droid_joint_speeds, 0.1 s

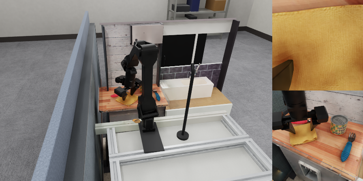R joints 10 93 48 -37 -5 -29, 273 63 23, 12 11 -99, 64 -77 -1, 63. Camera -715 174 677, 84 -14 -52, -16 -99 0

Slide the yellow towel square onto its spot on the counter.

[-0.02, -0.06, -0.04, 0.05, 0.07, 0.47, 0.27]
